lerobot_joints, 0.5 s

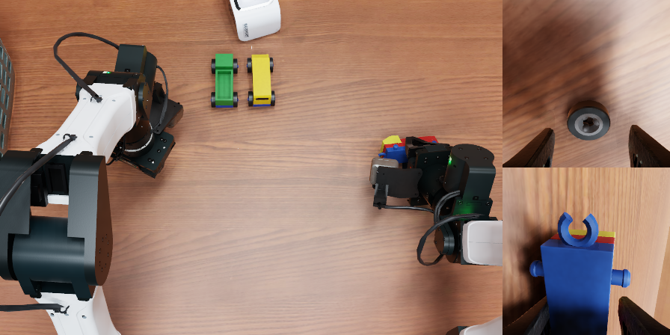R joints -4 97 20 37 -9 -93, 356 -244 30, 79 12 -61, 61 1 79, 40. L joints -5 116 75 -51 -1 21, 350 211 30, -2 0 -100, -47 -88 0, 44. Camera 24 60 916, 33 -3 -94, -4 -100 2
{"right_j1.pos": -4.2, "right_j2.pos": 97.5, "right_j3.pos": 19.9, "right_j4.pos": 37.2, "right_j5.pos": -9.4, "right_j6.pos": -92.8, "right_grip.pos": 41, "left_j1.pos": -4.6, "left_j2.pos": 115.7, "left_j3.pos": 74.9, "left_j4.pos": -50.7, "left_j5.pos": -1.0, "left_j6.pos": 21.2, "left_grip.pos": 45}

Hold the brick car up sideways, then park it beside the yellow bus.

{"right_j1.pos": -4.8, "right_j2.pos": 93.5, "right_j3.pos": 16.9, "right_j4.pos": 37.7, "right_j5.pos": -9.5, "right_j6.pos": -92.7, "right_grip.pos": 43, "left_j1.pos": -4.6, "left_j2.pos": 115.7, "left_j3.pos": 74.9, "left_j4.pos": -50.7, "left_j5.pos": -1.0, "left_j6.pos": 21.2, "left_grip.pos": 45}
